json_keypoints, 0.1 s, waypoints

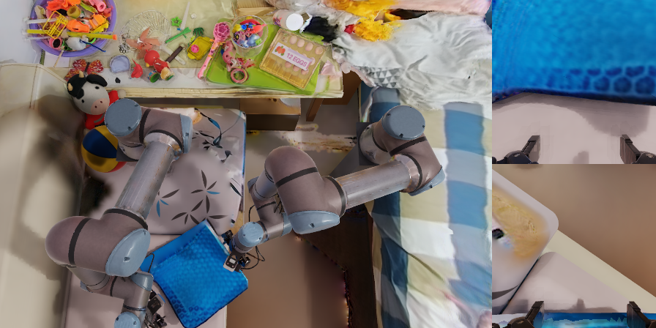R -372 100 403, -17 25 -95, -82 -57 0, 88. L -586 385 405, 6 -6 -100, -74 -68 0, 87. Camera -435 43 2004, 26 1 -97, 2 -100 0
{"right": {"points": [-350.8, 70.8, 517.0, -327.5, 130.8, 402.4, -416.1, 69.7, 402.9]}, "left": {"points": [-593.9, 392.4, 524.8, -625.6, 348.5, 405.0, -546.9, 421.1, 405.5]}}

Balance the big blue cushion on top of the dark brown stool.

{"right": {"points": [-353.1, 72.0, 504.2, -329.4, 132.5, 389.9, -418.2, 71.7, 389.9]}, "left": {"points": [-592.2, 388.6, 510.1, -623.6, 344.5, 390.3, -544.8, 417.3, 390.9]}}
